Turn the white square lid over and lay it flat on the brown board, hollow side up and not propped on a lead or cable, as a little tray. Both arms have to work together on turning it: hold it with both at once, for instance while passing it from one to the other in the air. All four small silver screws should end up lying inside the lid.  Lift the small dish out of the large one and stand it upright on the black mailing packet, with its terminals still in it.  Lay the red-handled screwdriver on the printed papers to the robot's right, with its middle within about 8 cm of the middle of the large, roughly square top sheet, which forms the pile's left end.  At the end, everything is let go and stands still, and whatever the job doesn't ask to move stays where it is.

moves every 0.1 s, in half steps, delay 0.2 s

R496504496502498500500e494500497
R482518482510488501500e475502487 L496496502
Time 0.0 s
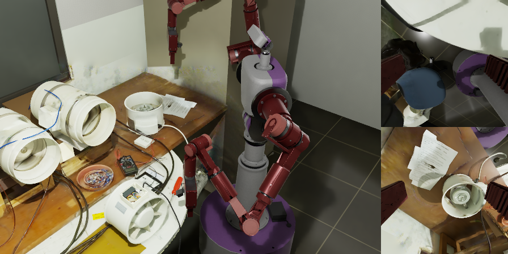C534 R477722738496600503511503401092e568623747 L501804546498600501491499600092e559786506

R464538462518478502500e450506475 L494496501
R449556436524468503500e428512460 L496498500
R442574407528458503500e411522450 L498498500
R441590375526448503500e400532441 L498498500
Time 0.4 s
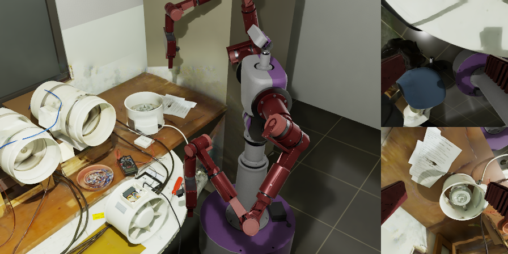C534 R472728733495599512521513403092e561625743 L501804546499600501491499600092e559786506

R447604339520440504500e394544434
R465616305512436505500e395554430
R492622278504432504500e399564429
R524620259494432503500e405572429
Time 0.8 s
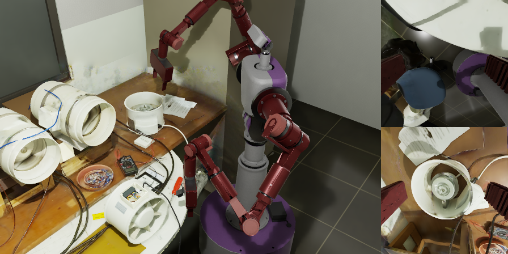C534 R460747705484596524555529422092e541632731 L501804546499600501491499600092e559786506

R555608252486438500500e416576435
R580590261480444498500e430578438
R593568285476452495500e445570448
R594544321476462495500e458560457
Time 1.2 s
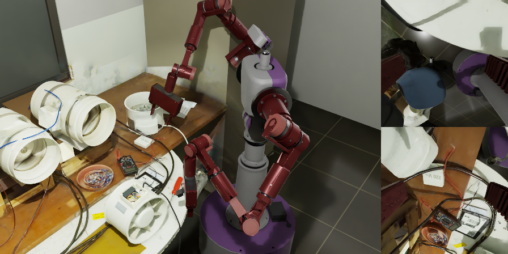C534 R464768661473596512581529449092e523645718 L501804546498600501491499600092e559786506

R579526368480472496500e471546469
R551512421488484497500e484526482
R519502470494494499500e495510493
R503498492
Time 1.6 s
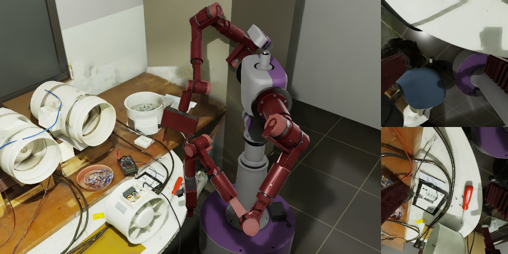C534 R484779622476596488594520472092e514658708 L501804546498600501491499600092e559786506

hold
R500498496
R500498496
hold
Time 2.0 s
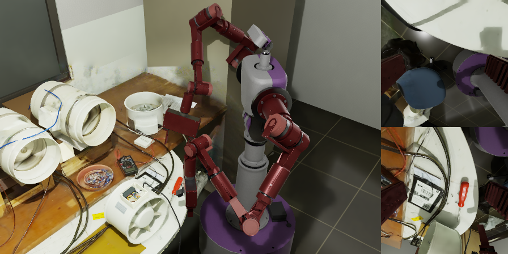C534 R485780620476596486594519472092e513660707 L501804546498600501491499600092e559786506

hold
R500510484496498498500e488514497
R498538447487496495500e465548488
R498568407477496491500e442588480
R506590386471496487500e434618475
R516594387469496487500e440626475
R522582406473498487500e458612481
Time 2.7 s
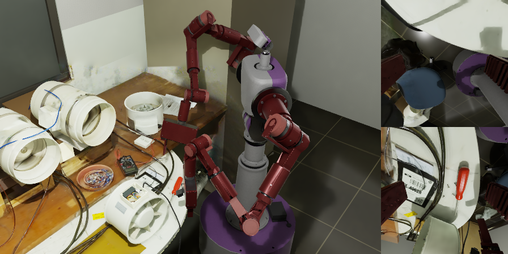C534 R484789606481595474596512473092e506671705 L501804546498600501491499600092e559786506

R518554442483498490500e475576487
R509522477492500495500e492530495
R502504496
hold
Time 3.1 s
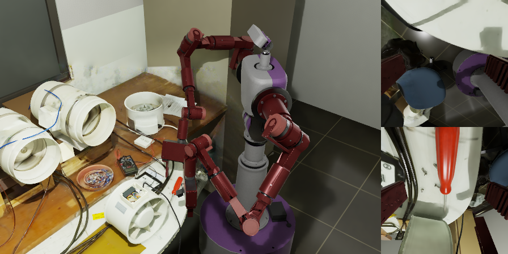C534 R487803590488590459596500473092e497691702 L501804546498600501491499600092e559786506

hold
hold
R497508494500500500460
R495516487502500502460
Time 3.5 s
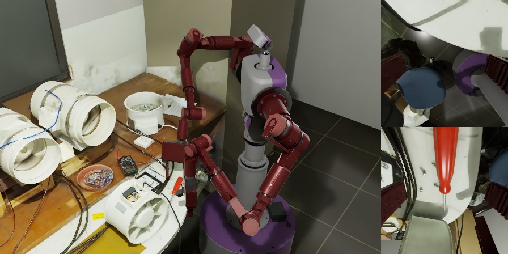C534 R487803589489590458596500473092e497692702 L501804546498600501491499600092e559786506

R496518485500500500464e484556500
R498516486500500500478e486552502
R497516490500500500491
R499514490
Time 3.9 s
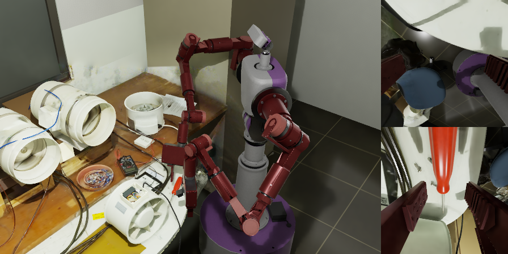C534 R487806586488590458596500474041e495699701 L501804546498600501491499600092e559786506

R497510492
R499510494e491546505
R499510494e489552509
R498512496
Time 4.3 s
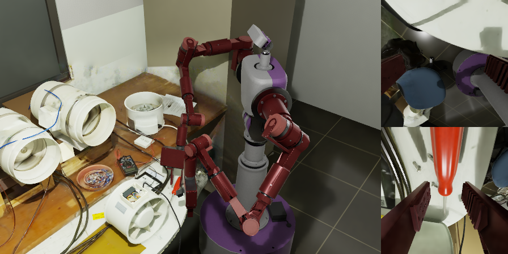C534 R486808584488590458596500474036e494705701 L501804546498600501491499600092e559786506

R498510496
R498508496
R498508496e496540504
R500506496e495546508
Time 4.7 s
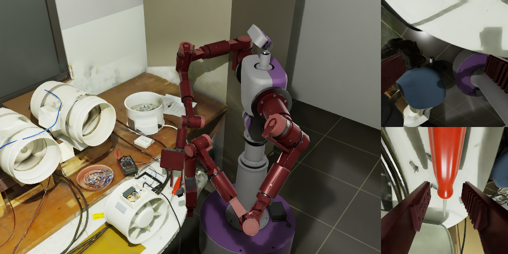C534 R486810583488590458596500473035e493712702 L501804546498600501491499600092e559786506

R500508498
R498506498
R498504498
R500504498e500534504
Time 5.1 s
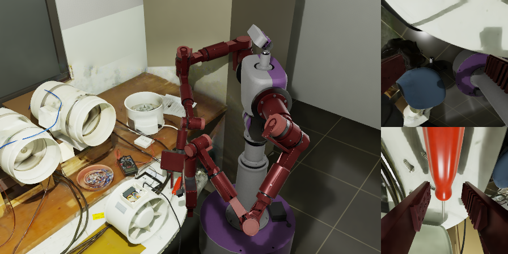C534 R486811582488590458596500474035e493718702 L501804546498600501491499600092e559786506

R500504498e500540504
R500506498
R498506498
R498504498
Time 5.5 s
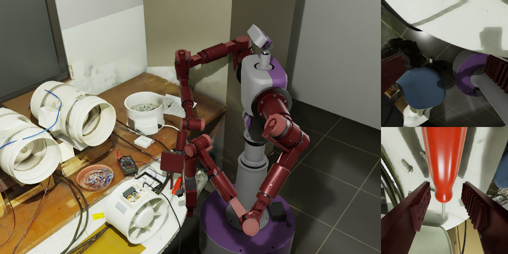C534 R486812582488590458596500474035e493723702 L501804546498600501491499600092e559786506

R498504498e502528502
R500504498e502534502
R502506498
R500504498
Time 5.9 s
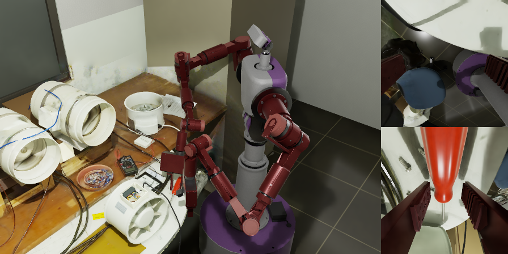C534 R486813581488590458597500474035e493726702 L501804546498600501491499600092e559786506

R498504498
Re502518500
Re502518500
hold
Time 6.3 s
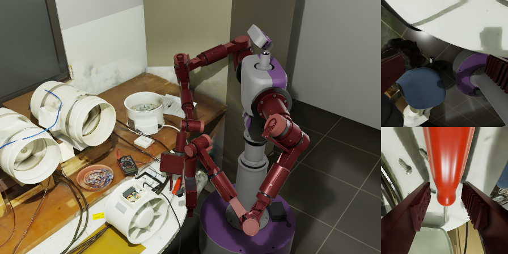C534 R485814581488590458596500474035e493728703 L501804546498600501491499600092e559786506

hold
hold
R502500500500500500464
R500500500500500500464
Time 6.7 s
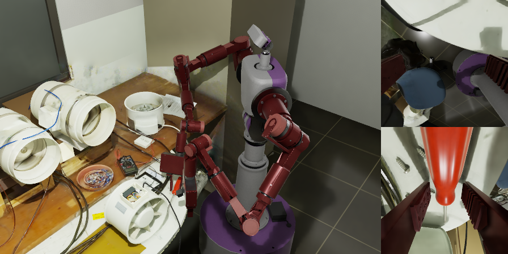C534 R485814581488590458596500474035e493730703 L501804546498600501491499600092e559786506

R500500500500500500473
R500500500500500500473
R500500500500500500473
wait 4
R500488502
R502476502
R502470502
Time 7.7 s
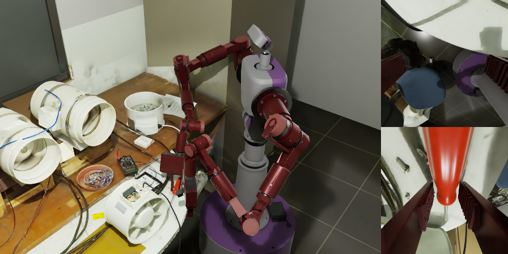C534 R485814581488590458597500474028e493730703 L501804546498600501491499600092e559786506

R500470502
R500476502e497508506
R501478506e497512510
R505480513
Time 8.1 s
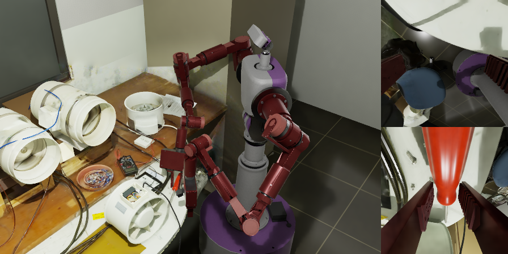C534 R485808581488590458596500474028e492727704 L501804546498600501491499600092e559786506

R504478515
R502476516
R501480512
R499490506
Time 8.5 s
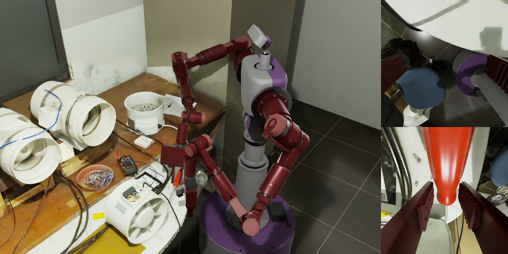C534 R486804584488590458597500474028e491727706 L501804546498600501491499600092e559786506

hold
Re502510500
Re502510500
hold
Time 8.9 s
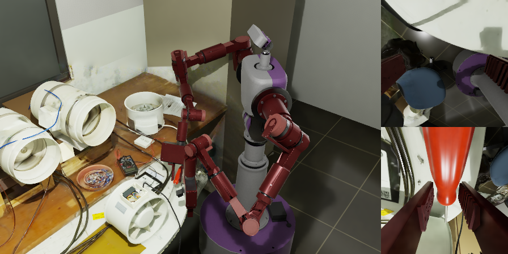C534 R486802585488590458596500474028e490726708 L501804546498600501491499600092e559786506

hold
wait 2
R502496502e500496500
R507488507500502498490e498480502
R513478513502504498490e495458506
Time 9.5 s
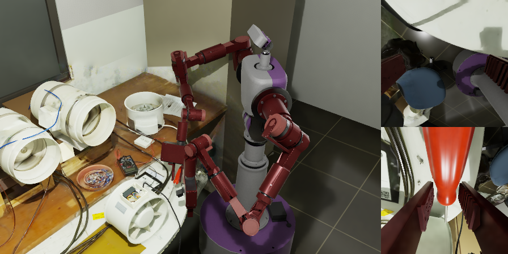C534 R487802585488590458596500474028e490726708 L501804546498600501491499600092e559786506

R518468524504504498490e493436509
R522460537506506497490e495416513
R523458553509510495490e498396518
R525460569513512495490e506382523
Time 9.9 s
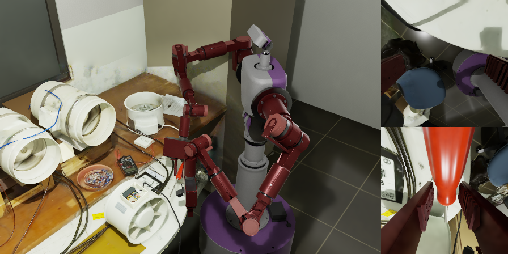C534 R490797590489591461596499470028e489716710 L501804546498600501491499600092e559786506

R523460587517518496490e517370526
R521462605519524496490e529360529
R517464623521530496490e545354533
R511464638522536498490e561354535
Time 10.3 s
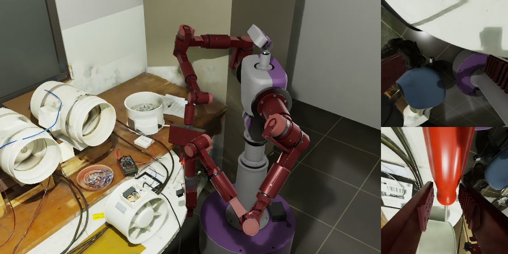C534 R496789606489595472591498459028e492691714 L501804546498600501491499600092e559786506

R508462652522544500490e577356536
R505460659522552500490e592362540
R505456663520558502490e604372539
R507452664517562506490e614386540
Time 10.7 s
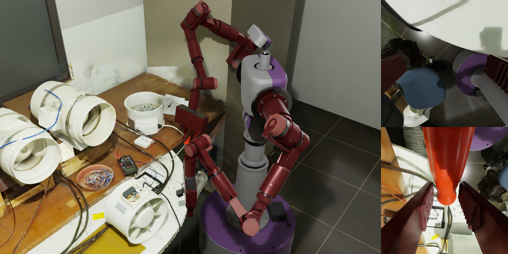C534 R499782636486599492574505433028e505661722 L501804546498600501491499600092e559786506

R511450658513564507490e620400541
R516450647509564507490e624414540
R520454633505562509490e623430537
R521458619503560510490e617446535
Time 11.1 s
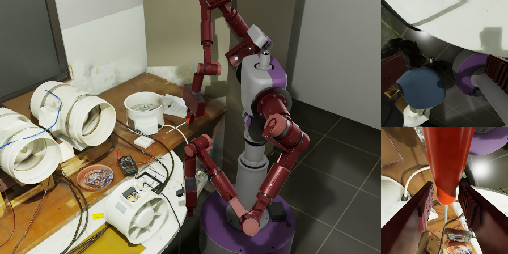C534 R502772670484598510535516408028e529638730 L501804546498600501491499600092e559786506

R523464601501556508490e607460530
R523470581497548508490e594472526
R521478563495538508490e578480522
R515484544497528506490e555488516
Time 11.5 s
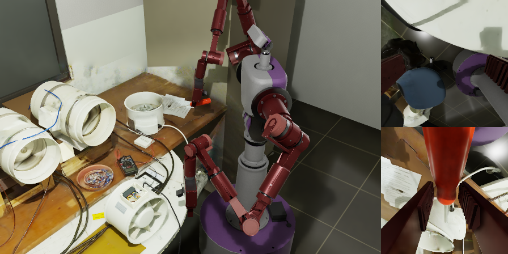C534 R507764694484597519492518402028e552628737 L501804546498600501491499600092e559786506

R510490523500516502490e529494507
R503496508e512498503
hold
hold
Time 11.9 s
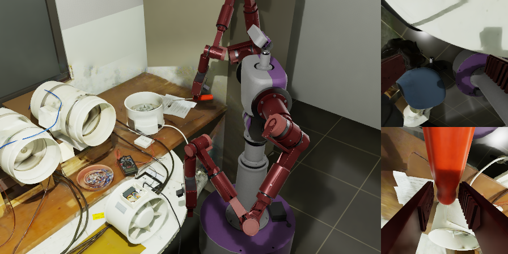C534 R510761702485597520474515405028e562625740 L501804546498600501491499600092e559786506

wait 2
R489508509500504502490e492502495
R460532538502516504490e465506484
R429562579508530505490e431514468
R413584617513538507490e404526454
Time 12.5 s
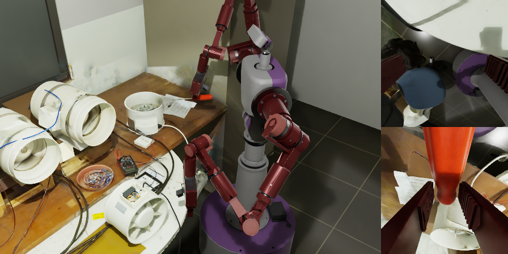C534 R507763704484597520471515406028e560626739 L501804546498600501491499600092e559786506

R412596647517540510490e393536448
R422596667519536510490e391546444
R440584669521530508490e398554443
R458566652521522506490e413554446
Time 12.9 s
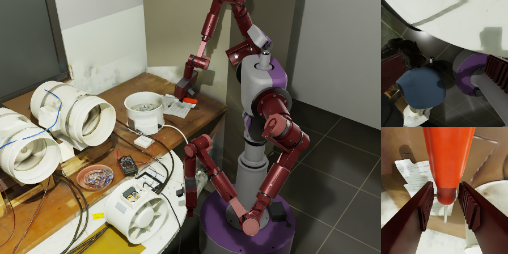C534 R489780731485593534445521419028e542631730 L501804546498600501491499600092e559786506

R473548618517514506490e434548459
R486526571512506503490e461532474
R497510528e485514490
R500502504
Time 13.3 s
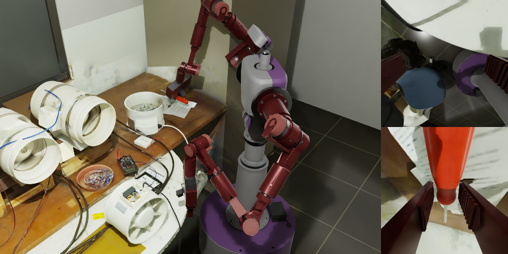C534 R481792759486587548432527432028e526641721 L501804546498600501491499600092e559786506

hold
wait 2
R498520502e483514494
R498556502e452542479
R502564500e448548474
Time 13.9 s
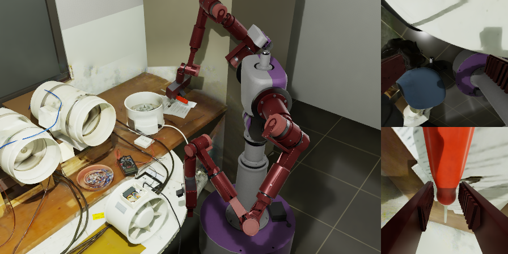C534 R481794761486586549432528432028e524643719 L501804546498600501491499600092e559786506

R504534498e473526485
R502508500
hold
hold
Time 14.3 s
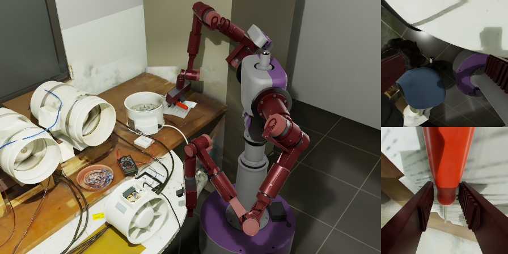C534 R481803760486587548432527432028e517649716 L501804546498600501491499600092e559786506

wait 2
R500500500500500500517
R500500500500500500517
R500500500500500500510
hold
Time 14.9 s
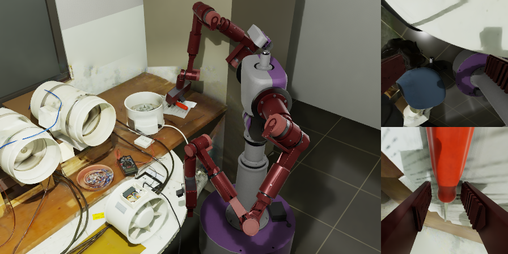C534 R481803760486586548432527432039e517649716 L501804546498600501491499600092e559786506

hold
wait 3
R500488496
R503478490
R503474488e505474563
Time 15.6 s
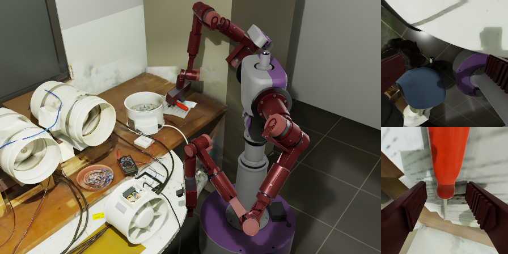C534 R481803760486586548432527432044e517649716 L501804546498600501491499600092e559786506

R503474488500502500500e500476576
R501484492
R500482496
R500474500e506484555
